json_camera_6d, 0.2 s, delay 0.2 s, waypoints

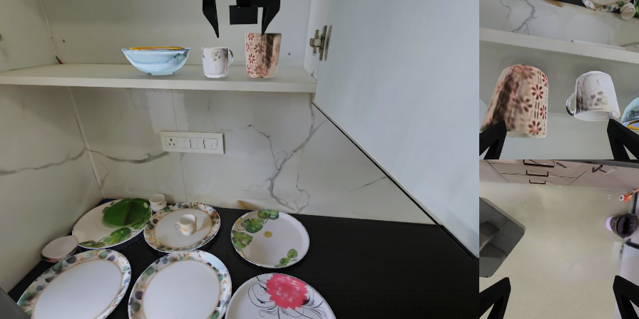R 403 221 69, 20 77 61, 98 -12 -17, 89. L 1 -264 479, 0 44 90, -100 4 -3, 89. Base. Head 45 28. Camera 715, 0 -89 -46
{"right": {"position": [0.403, 0.221, 0.069], "rotation": [0.062, -0.630, 0.774, 0.978, -0.115, -0.172], "gripper": 0.089}, "left": {"position": [0.001, -0.264, 0.479], "rotation": [0.049, 0.898, -0.438, -0.999, 0.042, -0.025], "gripper": 0.089}, "base": [0.000, 0.000, 0.000], "head": [0.782, 0.483]}

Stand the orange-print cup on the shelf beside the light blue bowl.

{"right": {"position": [0.403, 0.221, 0.069], "rotation": [0.062, -0.630, 0.774, 0.978, -0.115, -0.172], "gripper": 0.089}, "left": {"position": [-0.014, -0.214, 0.468], "rotation": [0.049, 0.898, -0.438, -0.999, 0.042, -0.025], "gripper": 0.090}, "base": [0.000, 0.000, 0.000], "head": [0.768, 0.483]}
